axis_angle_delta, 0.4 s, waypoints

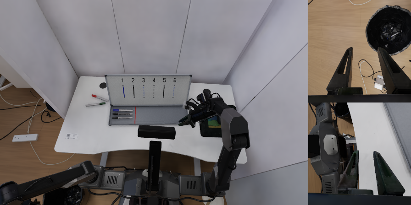R 282 -133 206, -15 74 -66, 89 -19 -42, 24. L -152 646 -10, 40 43 -81, 9 -89 -44, 40. Camera -109 5 1059, 51 2 -86, 8 -100 3

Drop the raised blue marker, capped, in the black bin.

right position: 0.0 0.0 0.0; gripper: 2.5
left position: 0.0 0.0 1.5; rotation: -0.67 -0.54 -0.51 0.1; gripper: 4.2
